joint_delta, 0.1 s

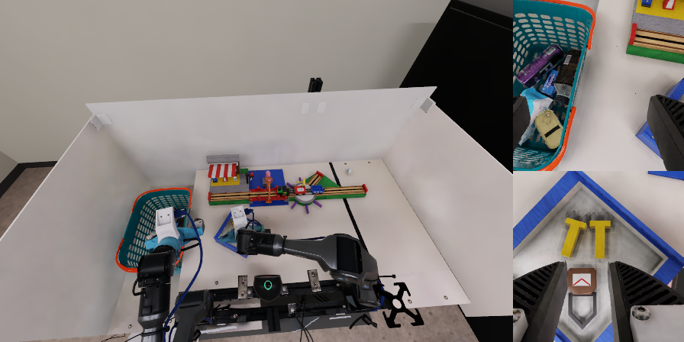R joints 72 115 -94 -29 59 73, 235 131 97, 48 15 -86, 23 -97 -4, 30. L joints 2 39 -47 5 57 -7, 213 326 225, 70 12 -71, 17 -99 1, 90. Camera -68 77 866, 62 -3 -79, -7 -100 -1

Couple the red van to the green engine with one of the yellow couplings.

R501499503490516507499 L500500500500500500501
